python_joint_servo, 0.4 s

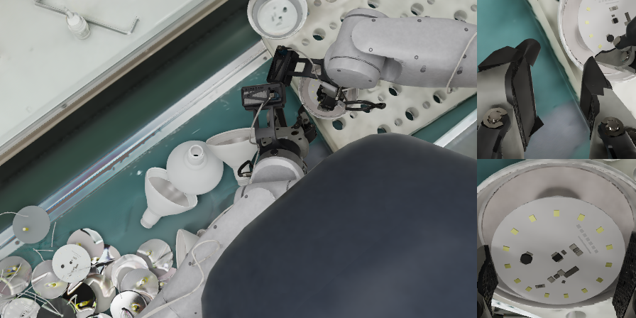R joints -57 -25 42 -117 -33 11 81, 310 -294 106, 6 -1 -100, 57 -82 5, 77. L joints 53 -84 -13 -101 42 44 -35, 308 -195 162, 46 -62 -64, -55 -76 34, 23. Camera 190 25 1049, 13 -10 -99, -62 -78 0
right.servo_j([-0.995, -0.433, 0.734, -2.035, -0.574, 0.193, 1.419])
right.gripper.move(0.077)
left.servo_j([0.924, -1.467, -0.232, -1.759, 0.731, 0.770, -0.611])
left.gripper.move(0.023)

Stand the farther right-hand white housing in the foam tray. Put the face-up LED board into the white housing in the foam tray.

right.servo_j([-0.957, -0.424, 0.681, -2.027, -0.563, 0.205, 1.395])
right.gripper.move(0.092)
left.gripper.move(0.024)
